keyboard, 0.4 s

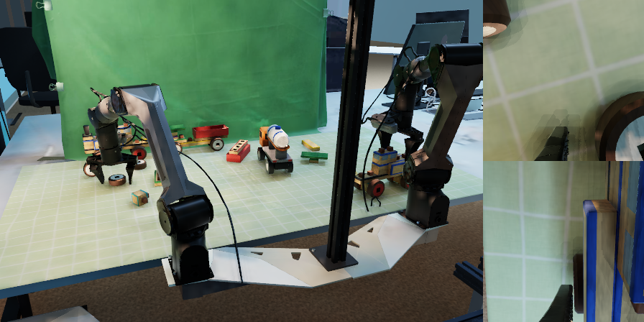R 450 388 1072, 1 100 1, -43 0 90, 83. L -382 482 1100, -1 97 26, 100 0 4, 77. Camera 499, 0 36 93, 100 0 0

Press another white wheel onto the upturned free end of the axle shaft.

R> x1 L> r2 q1 x38
